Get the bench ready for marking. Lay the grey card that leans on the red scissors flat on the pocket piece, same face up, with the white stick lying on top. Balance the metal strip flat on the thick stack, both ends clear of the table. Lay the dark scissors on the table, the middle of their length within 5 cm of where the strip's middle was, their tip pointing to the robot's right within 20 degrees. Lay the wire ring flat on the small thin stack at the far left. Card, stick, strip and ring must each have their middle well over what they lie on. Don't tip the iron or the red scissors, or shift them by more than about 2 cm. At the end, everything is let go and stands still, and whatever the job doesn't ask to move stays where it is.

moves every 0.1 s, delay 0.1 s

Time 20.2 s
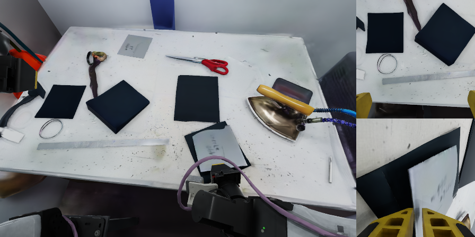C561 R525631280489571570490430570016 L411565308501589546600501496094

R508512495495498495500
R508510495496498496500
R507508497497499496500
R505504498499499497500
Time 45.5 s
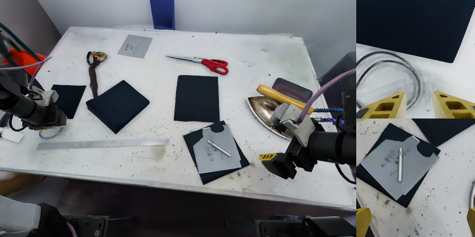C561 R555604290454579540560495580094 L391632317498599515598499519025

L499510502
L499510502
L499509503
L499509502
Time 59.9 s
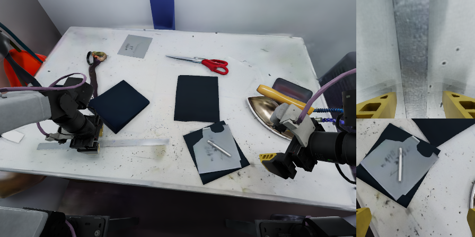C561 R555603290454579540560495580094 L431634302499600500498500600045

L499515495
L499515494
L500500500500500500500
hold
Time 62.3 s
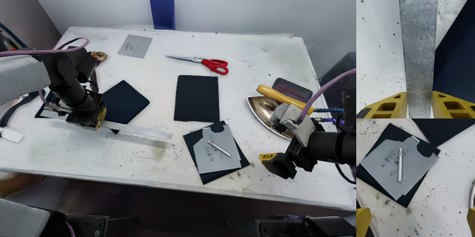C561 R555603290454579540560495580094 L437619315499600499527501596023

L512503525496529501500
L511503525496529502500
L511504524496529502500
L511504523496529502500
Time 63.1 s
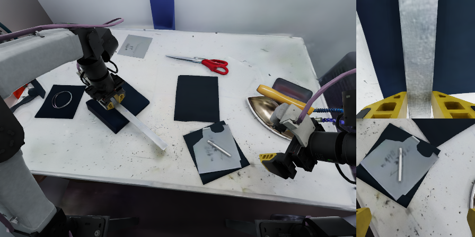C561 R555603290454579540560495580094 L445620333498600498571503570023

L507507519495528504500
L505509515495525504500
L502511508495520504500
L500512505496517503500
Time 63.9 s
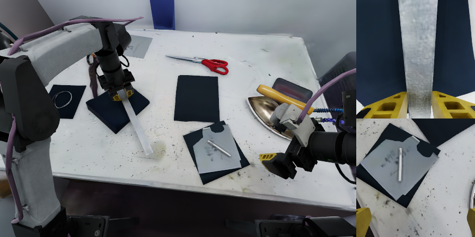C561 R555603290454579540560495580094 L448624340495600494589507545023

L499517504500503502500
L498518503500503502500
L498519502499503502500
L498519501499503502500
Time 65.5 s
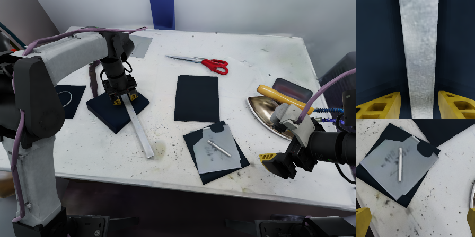C561 R555603290454579540560495580094 L448630341494600494590508543037

L500486501
L500472502
L493464510503502501535
L485462516506504501535
L474475519508507502518
L465484522510509502500
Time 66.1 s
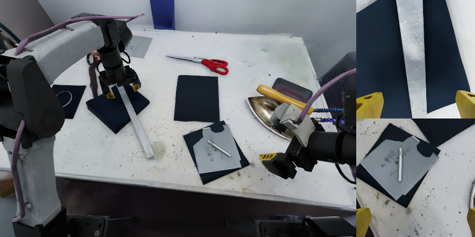C561 R555603290454579540560495580094 L447622345493600499592506539071

L459487528513509502500
L459485533516510502500
L462480537519511501500
L465476540521513501500
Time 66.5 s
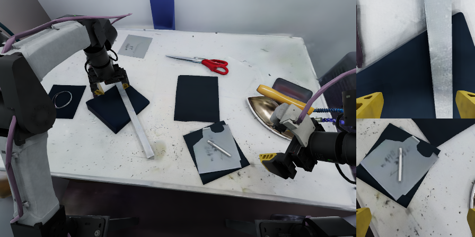C561 R555603290454579540560495580094 L434625351491599506595506532071

L465474541522513501500
L464473543523513501500
L464473543523512501500
L466473542522512501500
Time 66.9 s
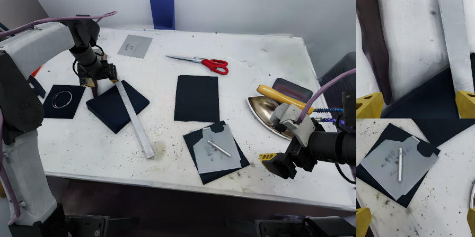C561 R555603290454579540560495580094 L422625360492598520598504522071

L471472539521512500500
L477473535520511499500
L483475531517510499500
L489477525515508498500
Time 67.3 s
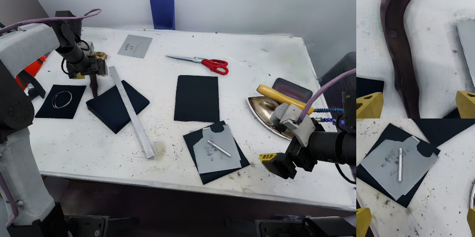C561 R555603290454579540560495580094 L413624368492594533599503513071

L491477523513506498500
L492478521513505498500
L492480519512505498500
L492481519511504498500
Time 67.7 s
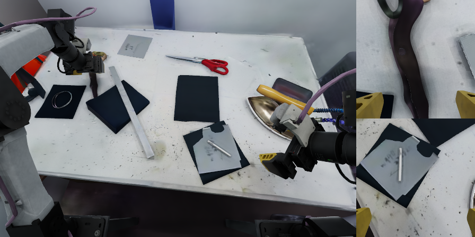C561 R555603290454579540560495580094 L410623372494592539600503509071

L492482517510504498500
L492483516510503498500
L492483517510503498500
L494484516509502498500
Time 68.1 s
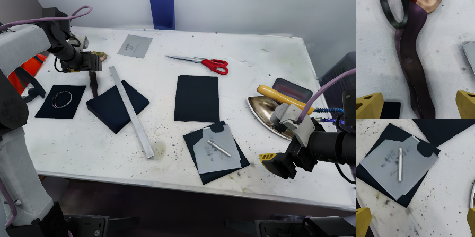C561 R555603290454579540560495580094 L408622373495590542600503506071

L496485514508502498500
L498486513507502497500
L499486512507501497500
L499486512507501497500
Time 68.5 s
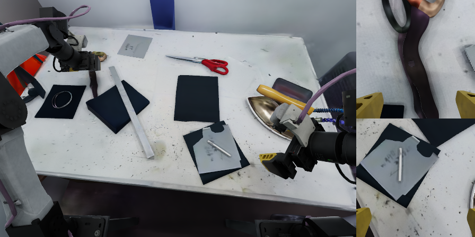C561 R555603290454579540560495580094 L407622374495590543600503505071

L498486512507501497500
L498487511506500498500
L499488509505500499500
L500491506504500500500
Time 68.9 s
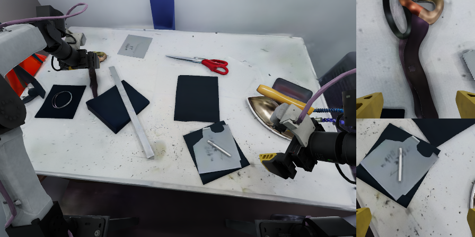C561 R555603290454579540560495580094 L406620376497588547600501505071

L501496503
hold
hold
L501499498
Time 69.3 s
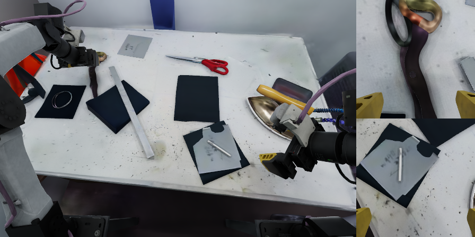C561 R555603290454579540560495580094 L406619377497587549600500505071

hold
hold
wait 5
L500497500
L499497500
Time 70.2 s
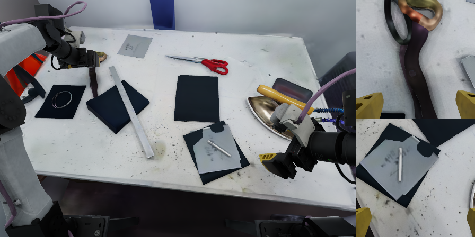C561 R555603290454579540560495580094 L406620377497588548600500505071

L499497500
L499497500
L500497500
L500497500
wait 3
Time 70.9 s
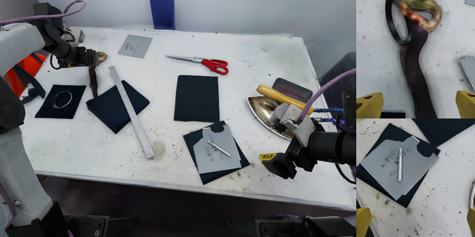C561 R555603290454579540560495580094 L406619377497587549600500505071

hold
L500503502
L499505504
L499506505
L499508507
L499510509
L499511510
L499514512
L499519512500500499500
L498523511
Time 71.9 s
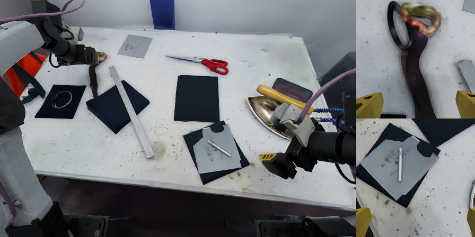C561 R555603290454579540560495580094 L406617379497586551600501505071

L499526510
L499526510
L498524510
L498523511
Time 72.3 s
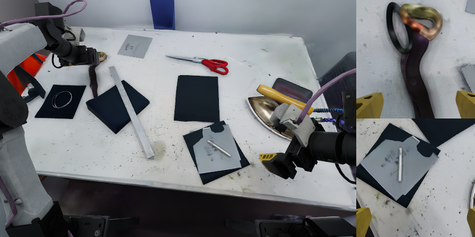C561 R555603290454579540560495580094 L406620380497586551600501505071

L498522512
L498522511499500500500
L498523511
L498525510
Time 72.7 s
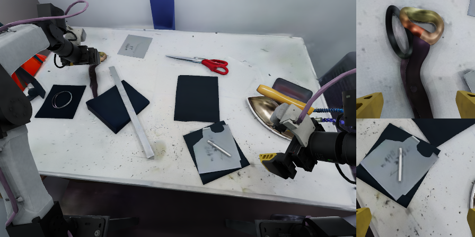C561 R555603290454579540560495580094 L406621382497586552600501505071

L498524510
L498525510499499500500
L498524510
L498523510
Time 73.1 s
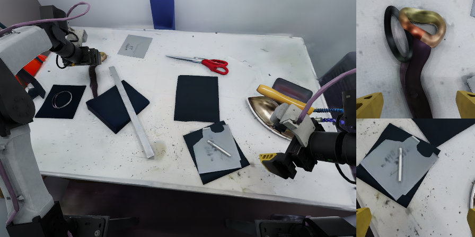C561 R555603290454579540560495580094 L406623384497585552600501505071

L498525510
L498526510
L498525510
L498526509
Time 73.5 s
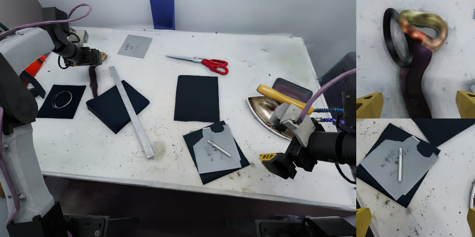C561 R555603290454579540560495580094 L405625386497585552600501505071

L499526508
L499526507
L499527506
L499527507
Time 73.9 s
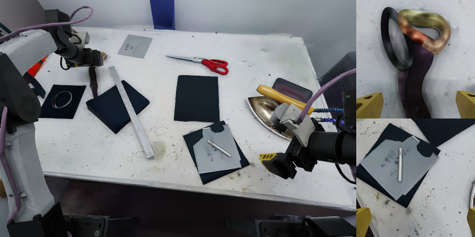C561 R555603290454579540560495580094 L405627386497585552600501505071

L499526506
L499528505
L499529504
L499529503
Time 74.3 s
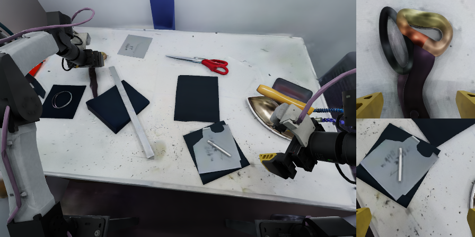C561 R555603290454579540560495580094 L405628388497585553600501505071

L499531502
L500534500497500499500
L500537499496500499500
L500538498495500499500
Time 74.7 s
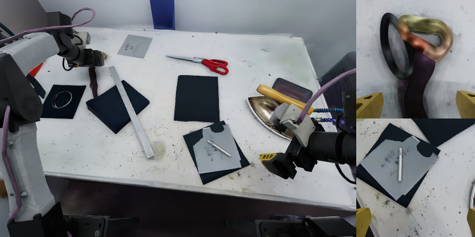C561 R555603290454579540560495580094 L405629388497584555600501505071

L499536498496499499500
L499535498496499499500
L499536498496499499500
L499534499496499499500
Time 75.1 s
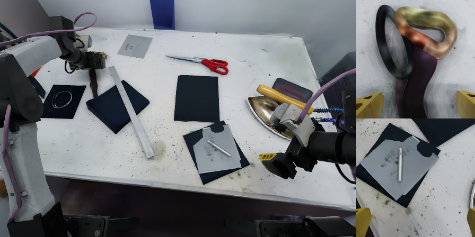C561 R555603290454579540560495580094 L405632388497584555600501505071

L499535499496500499500
L499535497495499499500
L499534496495499499500
L499532496495499499500
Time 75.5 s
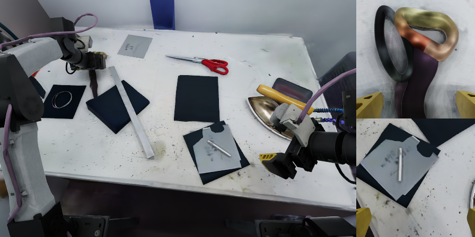C561 R555603290454579540560495580094 L405633389497583555600501505071

L499530497495499499500
L499530497495499499500
L499529497495500499500
L499526497495499499500
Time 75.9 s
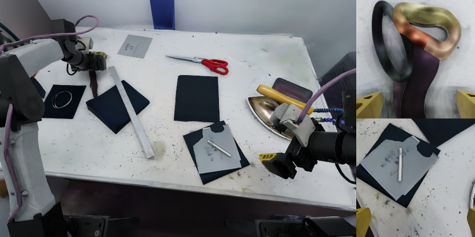C561 R555603290454579540560495580094 L405635389497584554600500505071

L500500500500500500500
L500500500
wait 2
L501502500500500500460
L501502500500500500460
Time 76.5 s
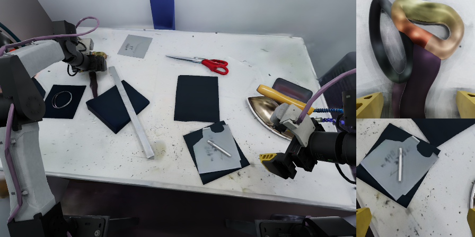C561 R555603290454579540560495580094 L405635389497584555600500505053

L501502500500500500460
L500502499500500500460
L500502499500500500460
hold
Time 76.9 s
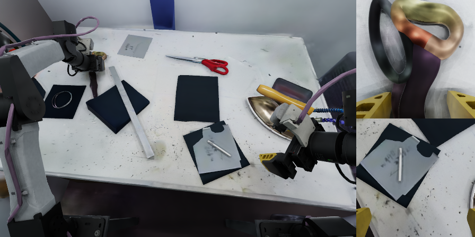C561 R555603290454579540560495580094 L405635389497584555600500505054

L500502499
L500502499
hold
L501502499
L499497502
L498493504
L496485508
L495478512
L496465510
L497453505
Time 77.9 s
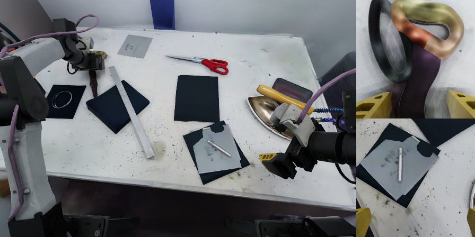C561 R555603290454579540560495580094 L405635390497585553600500505054

L498440498
L499430495505500501490
L500432485506494501490
L500428477508487501490
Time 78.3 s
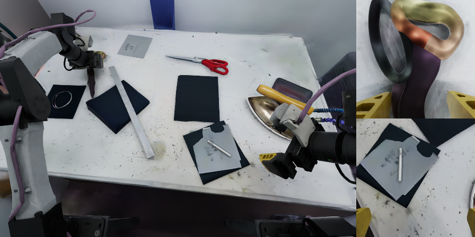C561 R555603290454579540560495580094 L405632386498589545600500506054

L499428485512488502490
L498433485514485502490
L500443484515484503490
L501454479513483502490
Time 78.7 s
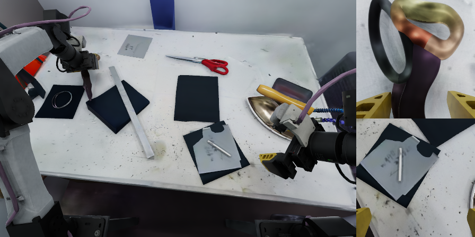C561 R555603290454579540560495580094 L405625374490590543598501519054

L500456476513481502490
L498454479515479503490
L496452482516480503490
L495451481516479503490
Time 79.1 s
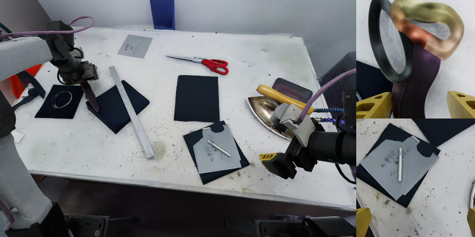C561 R555603290454579540560495580094 L408626360482591537594504535054

L495453480516478504490
L495457480514479504490
L496461477513479504490
L496463474512478503490
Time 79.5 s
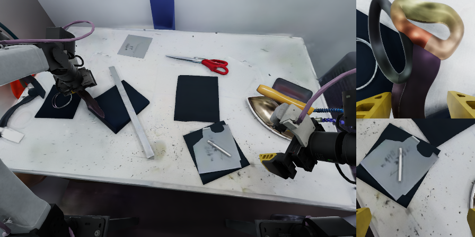C561 R555603290454579540560495580094 L409623349474590536586505550054

L494465474512479503490
L494466471511478504490
L494468468510477504490
L494471468509478504490
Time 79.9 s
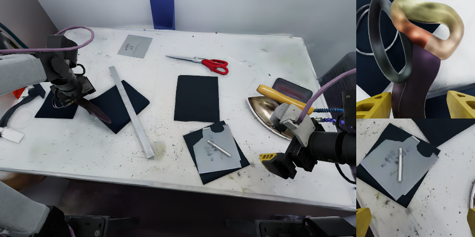C561 R555603290454579540560495580094 L410622338467588533576504565054

L494473465508478504490
L493475462507477505490
L493475464506478505490
L493476462506477505490
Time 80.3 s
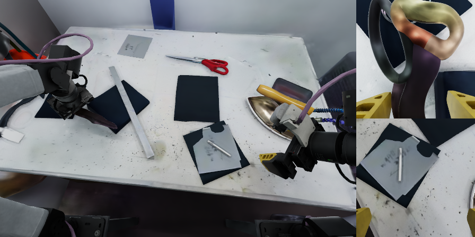C561 R555603290454579540560495580094 L412621326461588527562504578054

L492478460506477505490
L492479460505478505490
L492481457504478506490
L492481456504477506490
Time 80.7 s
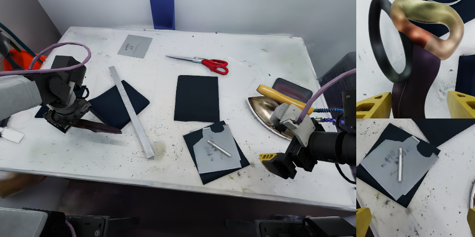C561 R555603290454579540560495580094 L413620314457588519546503589054

L492483457503479506490
L492487460503479506490
L493492463502479507490
L496503471502484507490
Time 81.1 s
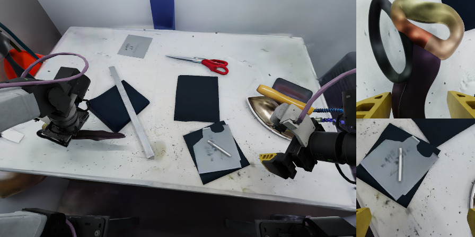C561 R555603290454579540560495580094 L414621304454588512529502596054

L498512478502489507490
L498515488502494507490
L498513498503496507490
L497507504503497507490
